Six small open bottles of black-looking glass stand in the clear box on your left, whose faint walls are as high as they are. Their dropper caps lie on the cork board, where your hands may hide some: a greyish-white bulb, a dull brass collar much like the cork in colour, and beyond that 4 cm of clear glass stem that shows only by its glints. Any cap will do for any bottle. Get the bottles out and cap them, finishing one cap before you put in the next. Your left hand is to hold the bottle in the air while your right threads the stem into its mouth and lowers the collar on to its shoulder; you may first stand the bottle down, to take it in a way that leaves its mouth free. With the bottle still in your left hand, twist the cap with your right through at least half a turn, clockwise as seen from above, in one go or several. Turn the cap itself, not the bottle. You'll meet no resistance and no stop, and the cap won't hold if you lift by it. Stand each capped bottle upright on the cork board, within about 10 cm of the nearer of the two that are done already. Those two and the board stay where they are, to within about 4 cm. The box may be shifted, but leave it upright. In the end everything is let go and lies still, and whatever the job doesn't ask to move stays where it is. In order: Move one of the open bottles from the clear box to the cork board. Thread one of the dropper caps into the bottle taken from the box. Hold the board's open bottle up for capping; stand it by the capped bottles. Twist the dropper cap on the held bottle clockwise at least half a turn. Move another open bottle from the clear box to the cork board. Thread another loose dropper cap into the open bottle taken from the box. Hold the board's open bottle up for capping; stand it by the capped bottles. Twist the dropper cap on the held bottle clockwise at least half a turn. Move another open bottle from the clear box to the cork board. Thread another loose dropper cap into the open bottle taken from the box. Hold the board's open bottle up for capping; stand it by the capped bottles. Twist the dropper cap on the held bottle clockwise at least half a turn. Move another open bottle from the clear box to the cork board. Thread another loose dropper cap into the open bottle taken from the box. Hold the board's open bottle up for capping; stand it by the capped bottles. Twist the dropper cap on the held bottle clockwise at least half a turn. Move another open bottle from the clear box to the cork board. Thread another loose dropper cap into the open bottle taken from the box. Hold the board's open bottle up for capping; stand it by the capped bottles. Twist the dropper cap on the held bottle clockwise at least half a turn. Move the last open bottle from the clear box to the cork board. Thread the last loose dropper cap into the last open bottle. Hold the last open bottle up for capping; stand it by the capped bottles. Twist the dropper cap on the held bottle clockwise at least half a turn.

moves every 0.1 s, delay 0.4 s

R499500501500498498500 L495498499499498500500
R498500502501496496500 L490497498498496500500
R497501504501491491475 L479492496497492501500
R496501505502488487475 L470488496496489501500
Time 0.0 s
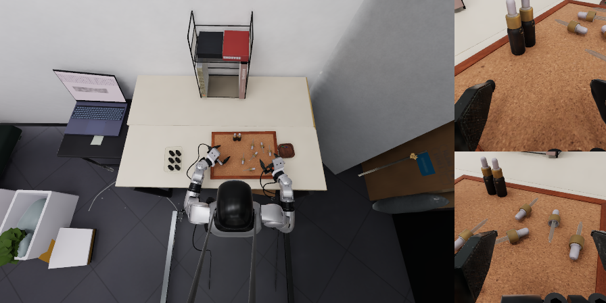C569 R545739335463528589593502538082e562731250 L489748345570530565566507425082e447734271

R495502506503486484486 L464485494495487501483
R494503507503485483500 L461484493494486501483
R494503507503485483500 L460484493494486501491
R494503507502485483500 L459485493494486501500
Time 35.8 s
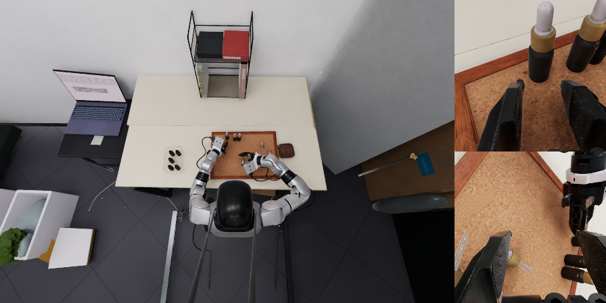C569 R510739328424562522465434566057e574707283 L488751363541541582590500456032e454730284

R504502506507493485500 L467488478497493501533
R503501506507493485500 L467488478497493501520
R502501506507493486500 L466489478497493501500
R503501506507493485500 L465490478497493501500
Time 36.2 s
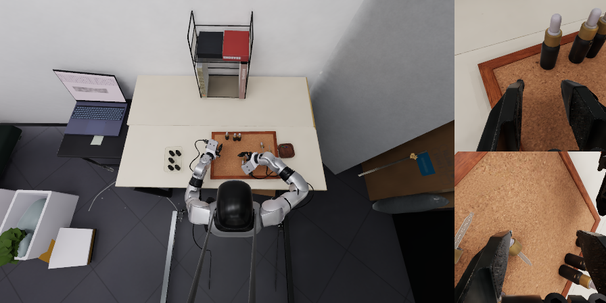C569 R511741329435574519447438558057e572704287 L479744356537543583592499460038e448731279

R504501506507493485500 L465490478496493501500
R504500507507493485500 L465491477496493501500
R504501507507493485500 L464494477496493501500
R503501507507493485500 L464498476496493501500
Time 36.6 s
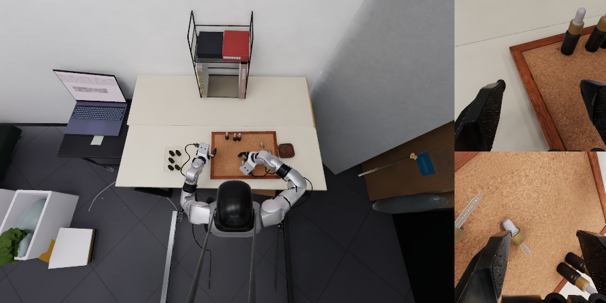C569 R512743330448584518431447549057e569703291 L467740349529546584595499468064e443731274

R503501506507493485500 L464500477496493501500
R504500506508493485500 L464503477496493501500
R504500507508493485500 L463504477496493501500
R503499507508492485500 L463504477497493501500e485488470
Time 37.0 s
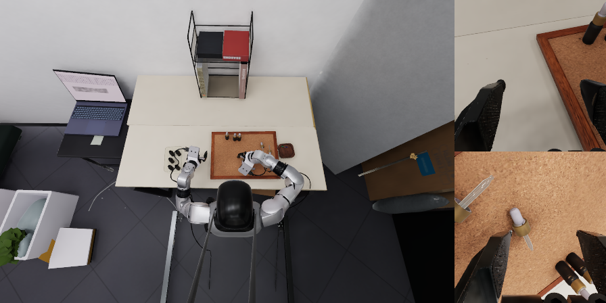C569 R513745331463591519418458539057e566701294 L455736342521549584597499476064e439730269

R502499507507492486500 L463502478497493501500e485486470
R503499507507493486500 L466502480498494500500
R503499507506494488500 L469502483498494499500
R502498507506496490500 L473502486498494500500
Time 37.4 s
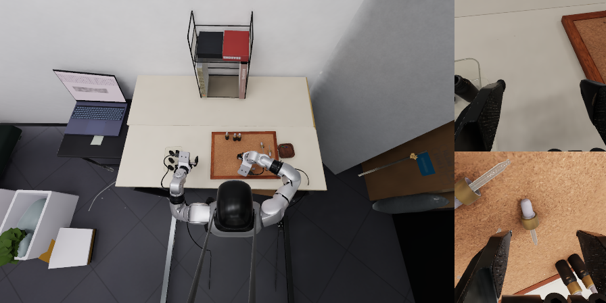C569 R514746332479595523408473528057e563700297 L442737334513554583599500485064e434728261

R502497506505496492500 L476501488498495501500
R501496506505497494500 L479502489498495501500
R500496506504497495500e495489505 L481503490498496502500
R499496506504498496500e495488505 L482502491498496502500
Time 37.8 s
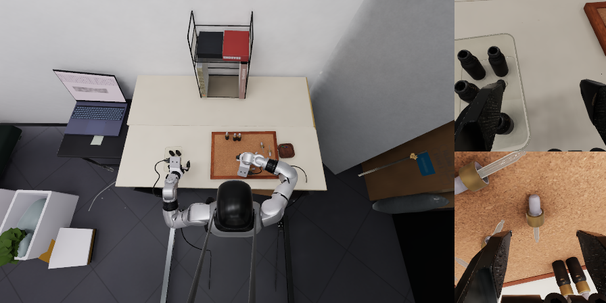C569 R515748333492596527403487518057e559699300 L432738328508556582600499491064e430724252

R500496505503499497500 L484502491498496502500
R500498503501500498500 L485502492498496502500
R498496503502499498500 L486503492498497502500
R498495504502498498500 L486504492498497502500
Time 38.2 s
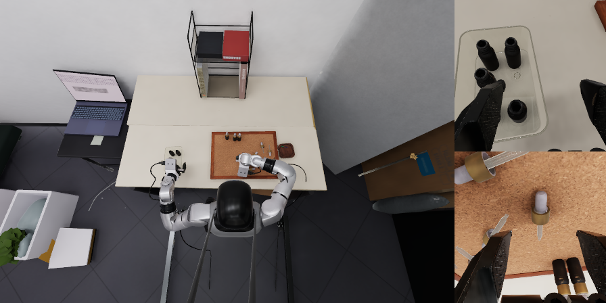C569 R516748334499595531401495514057e557698301 L427738325506557582600498494064e430722249

R499495505503499498500 L486503493498497502500
R499494505e497490502 L489502495498497502500
R499494506e498490502 L491502495498497502500
R499495504 L492502495498498502500
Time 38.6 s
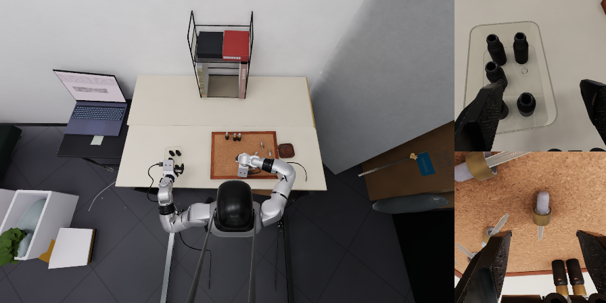C569 R516749333502595531401498512057e556696302 L424738323504557582600499496064e429721248

R498496502 L493502496
R498495503 L493503496
R498496502 L493503496
R499498502 L495502497
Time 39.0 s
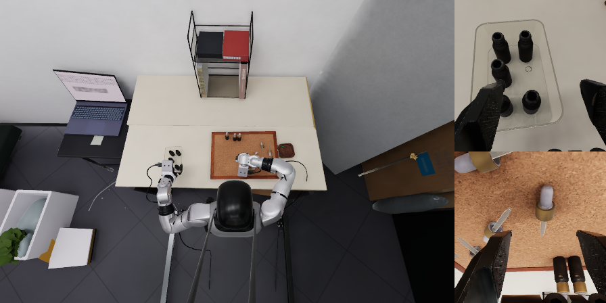C569 R517748334505594533401501512057e556695302 L423738323504557582600499496064e429721247

L497500498
L498500499
hold
hold
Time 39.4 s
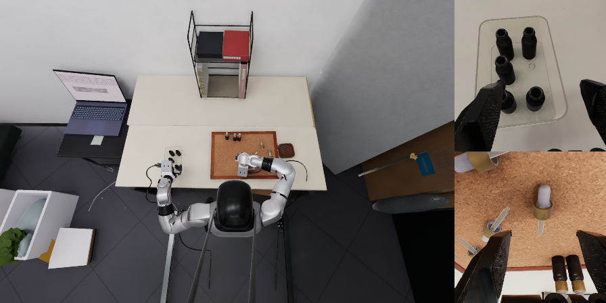C569 R516748335504594533401500511057e555694302 L422739322502558581600500497064e429721247

hold
hold
R500502500 L500503501
R501505500 L500505502499499499500
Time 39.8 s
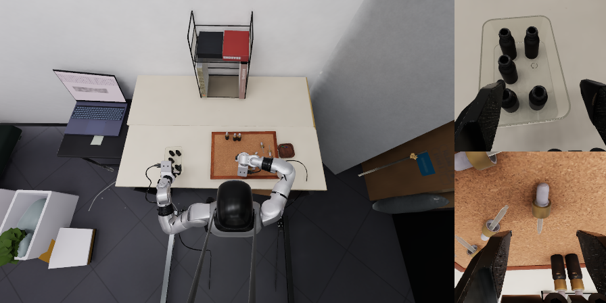C569 R516747335503594533401500511057e555694302 L421739322501559581600501498064e429720247

R501511500500500500476 L500511505497500499468
R500517499500500500476 L501515507496500499468
R500519500500500499486 L500520506496500500480
R501519501 L501520506
R501517502 L501518504
R501516501 L502516503
R501512501 L502510502
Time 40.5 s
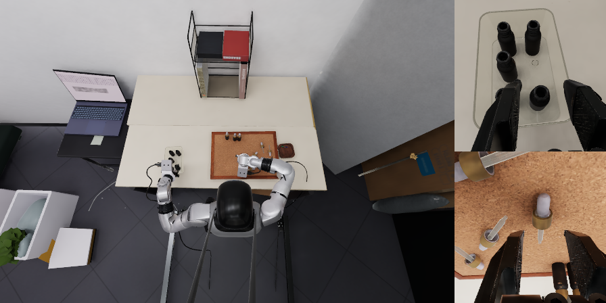C569 R516752334503595532401499512034e555696302 L421742323501561579600500499035e429721248

R501508501 L502507502
R501504501 L502504501500501500467
R501504500 L503503501500501499467
R501504499500500500467 L502501500499500499481
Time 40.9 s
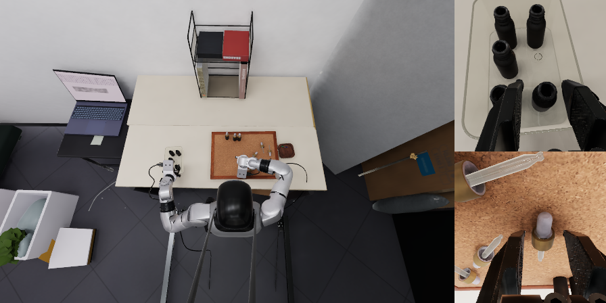C569 R516757334504595532401500512034e554699302 L420748324500562578600501499033e430722249

R501504498500500500467 L502501499499500499486
R502502498500500499481 L503492499500500499486
R503500498500500499482 L503483499501500499486
R503493498499500499482 L503469500504501499490
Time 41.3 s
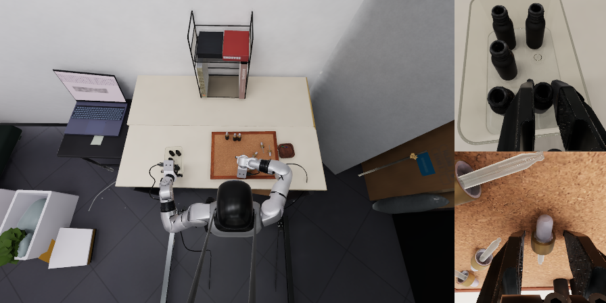C569 R516758335503594533401499512026e554699302 L420749325501562579600501498015e430722249

R501486497 L504459502508501499490
R498485498 L504465502507501499490
R496482498498501503490 L509470503506503499490
R497480498496503505490 L514474505505505500490
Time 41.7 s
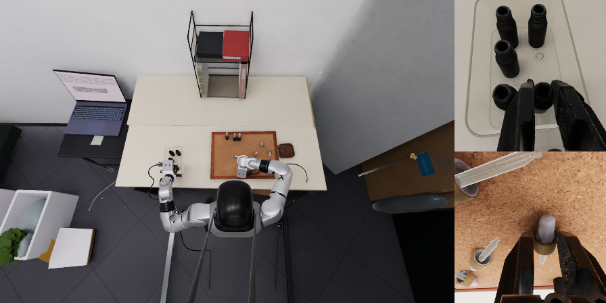C569 R516758335503594533401499513019e554699302 L420746324500562578600501500015e429722249

R496481498494504507490 L525482509504510499490
R496485497492505509490 L534491511502514499490
R496488498492506509490 L541497513501516499490
R497488499492508510490 L545499514500518499490
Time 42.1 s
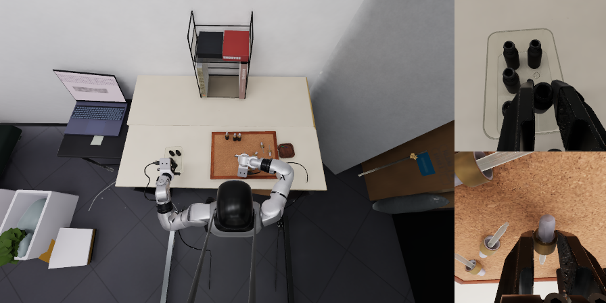C569 R517753335504595532401499514019e555697302 L421735325501557582600501498015e428720251

R497488499492507510490e503490499 L546500514500518499490
R497488500492507510490e503490499 L546502513499518500490
R497489499491507510490 L547501513499518499490
R497490498491508510490 L546501513500518499490
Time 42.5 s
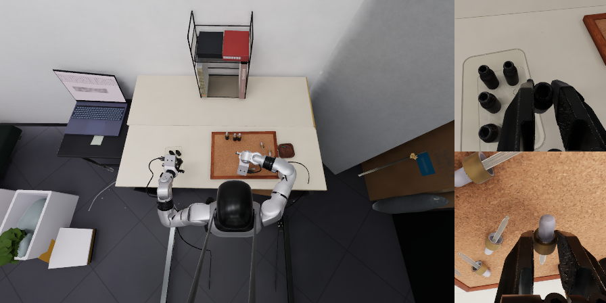C569 R516748334497597524403492521019e557694302 L431731329512554583599501485015e427719255

R497487499492508510490 L545504510499518499490
R497488499492507510490 L544507507499518499490
R497488499491507510490 L543511503499517499490
R497488499491507510490 L542514501500517500490
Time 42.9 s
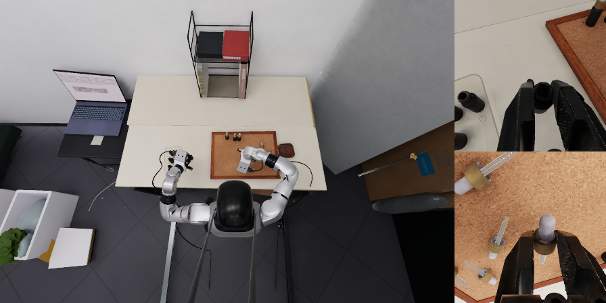C569 R516745334488598515406484532019e558692301 L445730334529554579594502465015e427719261

R497488499491508510490 L542515500500517500490
R497488499492508510490 L543514499501517500490
R497487500492508510490 L543515498499514501490
R497487500492507510490 L543515498497512502490
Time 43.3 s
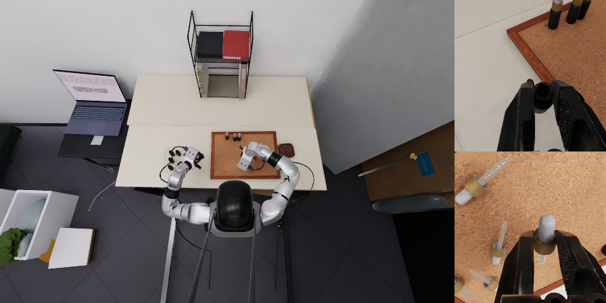C569 R516742333479598507412478542019e559691301 L460733335545555571585500447015e427719267

R497487500492507510490 L537516498495508504490
R498487499492508511490 L529519497493504506490
R498487499492508511490 L518520498495502505490
R497486499491508511490e503494498 L510518498497501503490
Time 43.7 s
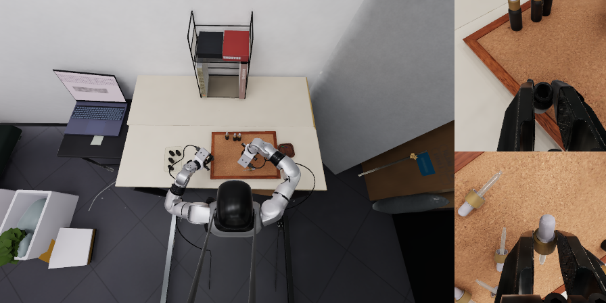C569 R515738333470595500419474553019e560691300 L474738334557555561573500432015e430720271

R496486500491507510490e501493499 L505512500
R497487500492508510490 L505505501
R497488499492508510490 L505501501501501499527
R498487500492508510490 L504501500501501499527
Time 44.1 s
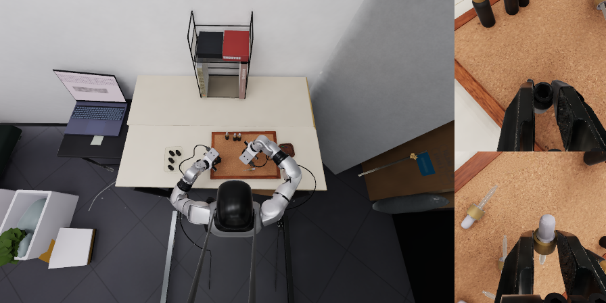C569 R515735333459591494427471562019e561691299 L482744333556562554570500429015e434723276

R497487500491508511490 L504502500502503498520
R497486501492508511490 L505502501503506496500
R498486500492508510490 L505505500506510493500
R498485500492508510490 L505508500508513491500
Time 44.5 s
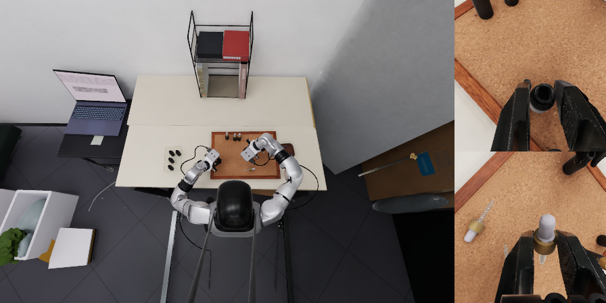C569 R514731332449586490437471572019e562690299 L482747333555563555570500429029e434723275

R498486500492508510490 L505508501510515489500
R497486501492508511490 L506508501511517488500
R497486501492508511490 L505508500511516488500
R497485501492508511490e503494498 L505508499510515489500
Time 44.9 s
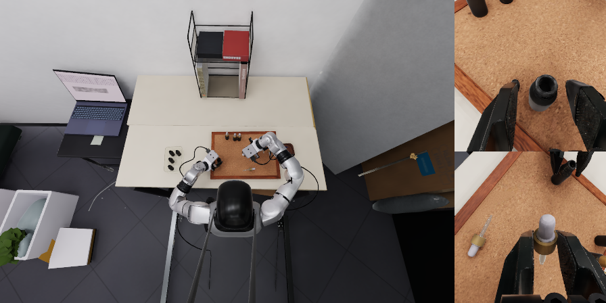C569 R514728332439578487447472580019e563690298 L482750333562559552566498425040e433723272

R498485500492508510490e504494497 L504505500507511492500
R498486500491508510490 L504503500505507495500
R497487500491507510490 L504499500503504497460
R497486501492507511490 L505496500502503498460
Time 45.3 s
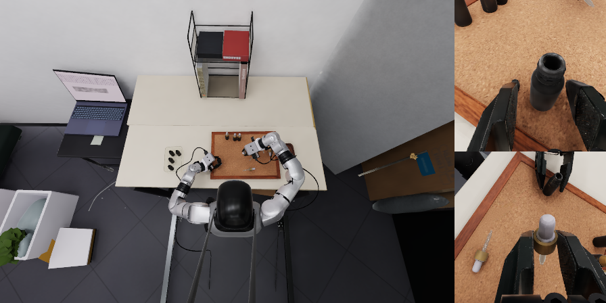C569 R513724332430570486458475587019e564691297 L482754333577544546552498415040e433725269

R498485501492508511490 L505496501502502498474
R498485501492508511490 L506496501502501498478
R497484501492508510490 L506492501501502499478
R496484500492507510490 L506489501501502499478
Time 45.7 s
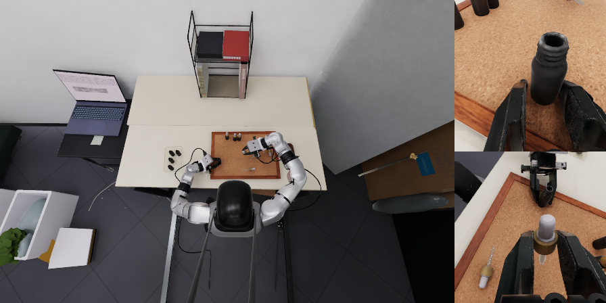C569 R512720332422561486468480593019e566690296 L481756333582538542546500411024e435726270

R497485500492508511490 L510480500501507499490
R497485499492508511490 L513473500500510499490
R496485499493507511490 L520467499500516498490
R495484499493507510490 L525467497499520498490
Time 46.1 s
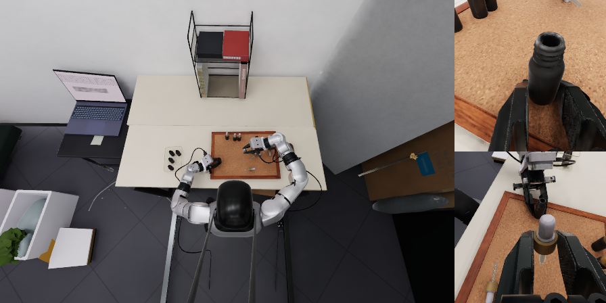C569 R512717333415551490480487597019e567690295 L482755333583538542545500411022e435726270

R491487500494505509490 L529472496499522498490
R488489499496504507490 L528480497498519499490
R488492499497502505490 L522489497497514499490
R487494498499501503490 L518493498498511499490
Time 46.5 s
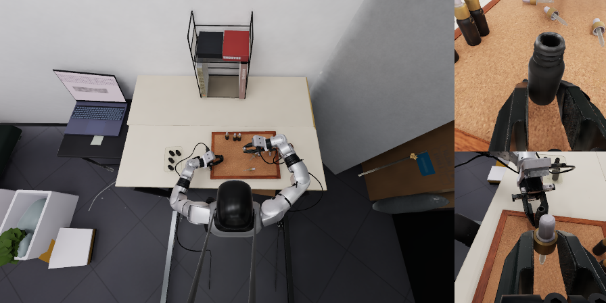C569 R512713333409541494491494599019e569690293 L487746333588538530532503405022e434723276

R487495499 L516495499499510500490
R486495498 L516494499500509500490
R488495499 L513495500500508500490
R490496499 L511495500500506500490
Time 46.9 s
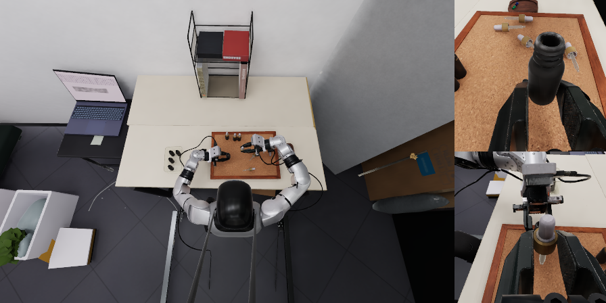C569 R508711333406535497496499600019e569691293 L495739333592537510510501401022e438720285

R492496499 L509496501500505499490
R492496499 L508496500500504499490
R492495499 L509495500501505499490
R492496498 L510494500501505500490
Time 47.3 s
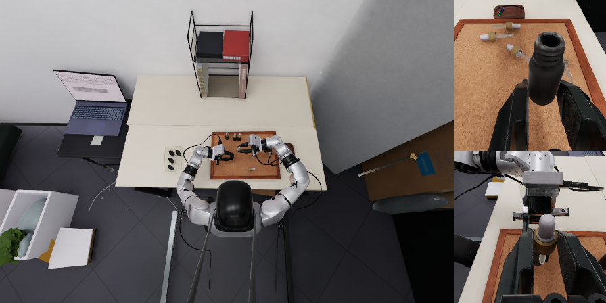C569 R505711333406535497497499600019e568691294 L500737332593537500500500400022e441719289

R493496498 L509495501501505500490
R494496498 L506496501
R496495499 L503497500
R497495499 L502496500
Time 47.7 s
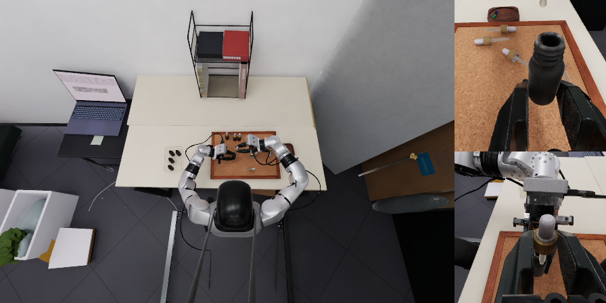C569 R502711333406535497497499600019e568691294 L502737332593537496495500400022e444718291

R498495499 L503496500
R498496499 L502496500
R498496499 L502497500
R498496499 L502497500
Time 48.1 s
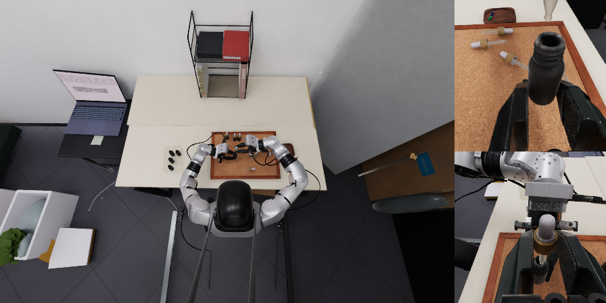C569 R501711332406535497497499600019e567691295 L504737332593537493493500400022e445717293

R499497500 L502498500
R499498500
hold
hold
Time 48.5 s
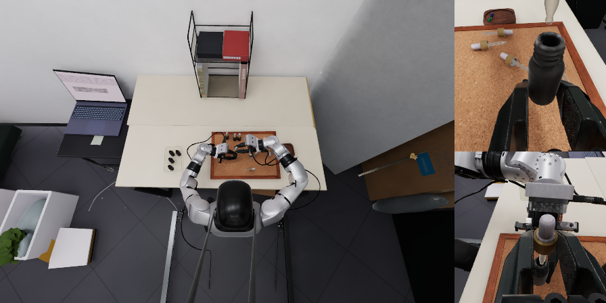C569 R501711332406534497497499600019e567691295 L504736332593537493492500400022e445717293

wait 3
R499501500501501500490
R499504499
R499507498502500500490
R501507499
R501508500
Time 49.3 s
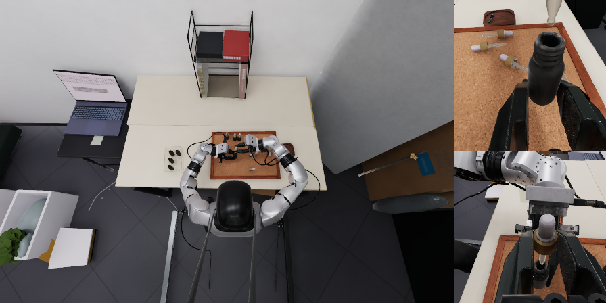C569 R501710332406533497496498600019e567691295 L504736332593537492492501400022e445717293

R501510501
R501510501
R502511501
R502511501
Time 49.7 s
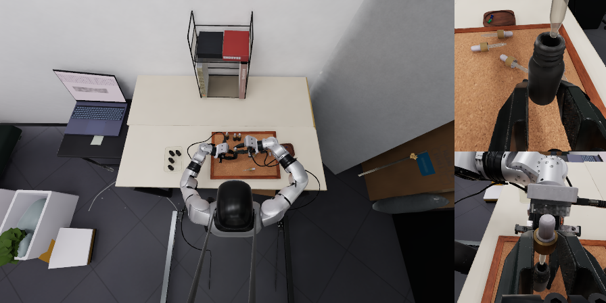C569 R500711332405532498496497600019e568692294 L504736332593537492492501400022e445717293

R502512501
R501511501
R501512501
R501511501
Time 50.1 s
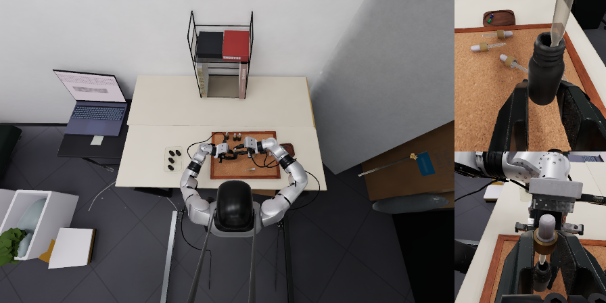C569 R500713331405532497496496600019e568693294 L504736332593537492491500400022e445717293

R501511501
R501511501
R502511501
R501511501
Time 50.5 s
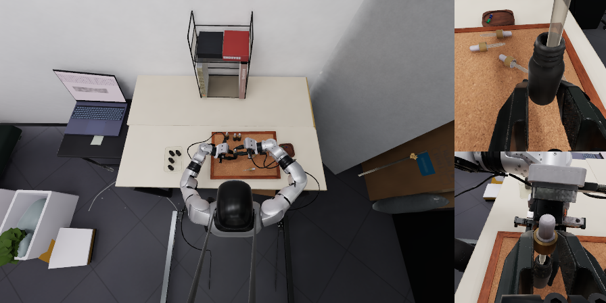C569 R500716331405532497496496600019e567694294 L504736332593537492491500400022e445717293

R501512500
R501511500
R501511500
R501511500
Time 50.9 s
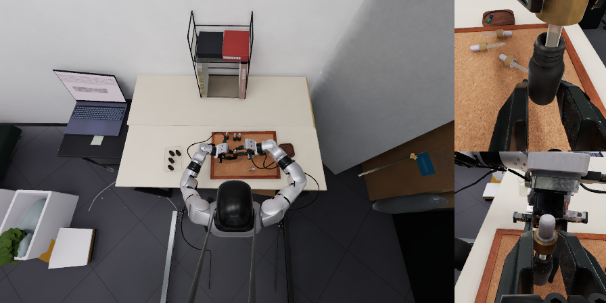C569 R500718332405532498496496600019e567696294 L504736332593537492491500400022e445717293

R501511500
R501511501
R501512501
R501510500
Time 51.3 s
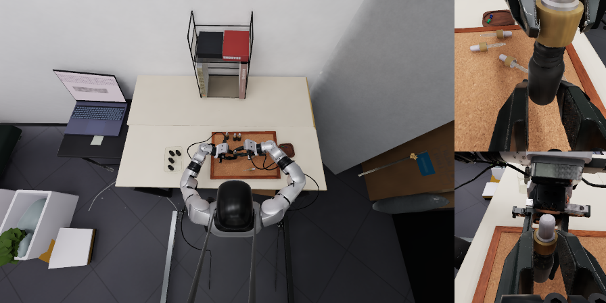C569 R500721332405532498496496600019e567697295 L504736332593537492491500400022e445717293

R501509500
R501508500
R501507500
R501505500
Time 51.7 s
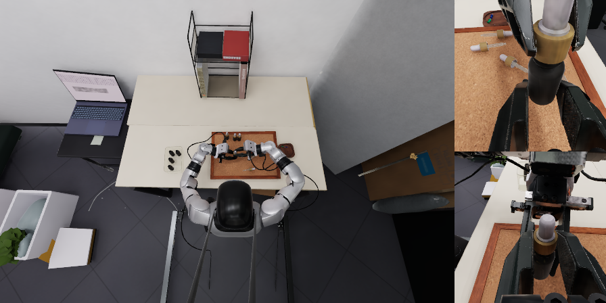C569 R500724332405532498496496600019e566698295 L504736332593537492492500400022e445717293

R501505500
R500504499
R500503499
R500503499
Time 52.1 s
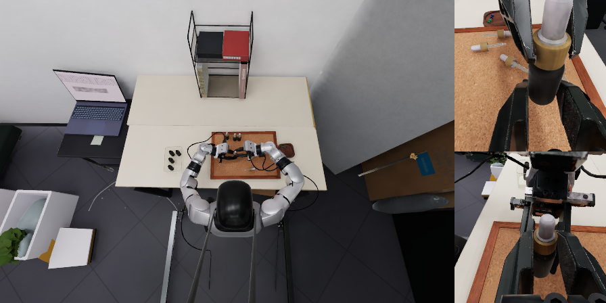C569 R500725332405532498496496600019e566699295 L504736332593537493492501400022e445717293

R500503500
R500502499
R500502499
R501502499
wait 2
R501501500500503499490
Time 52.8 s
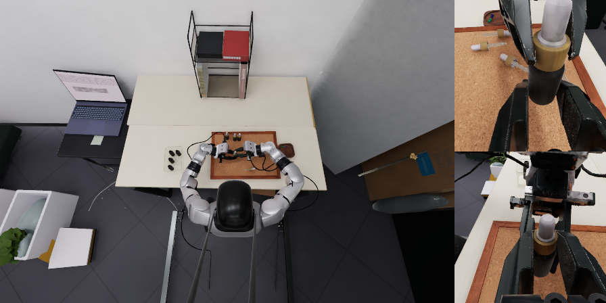C569 R500725332405533498497496600019e566699295 L504736332593537493492500400022e445717293

R501501500500506500490
R501501500500513500490
R501501501500518501490
R500501501500522500490
R500501501499523500490
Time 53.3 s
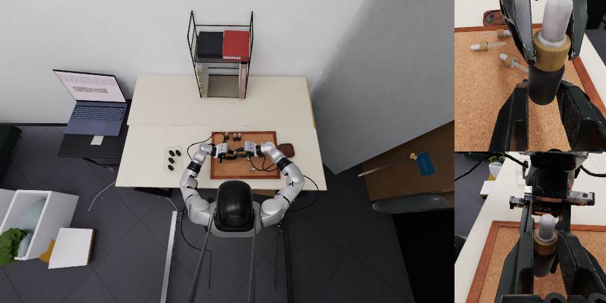C569 R500725332406533500498495600019e567699294 L504736332593537492492500400022e445717293

R500500501499524501490
R501500501499524501490
R501500501499524501490
R501500500499524501490
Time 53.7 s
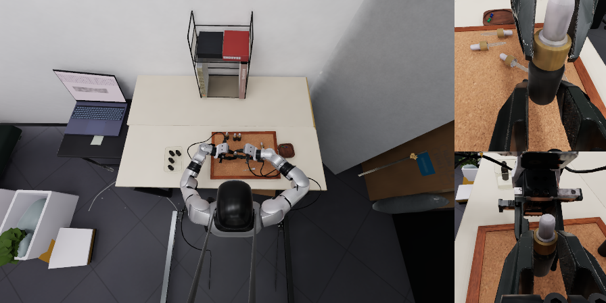C569 R500725333408532521520493598019e572698289 L504736332593537493492500400022e445717293

R501500500500524501490
R502500500500524500490
R502500500500524500490
R502500500499524501490e491519505
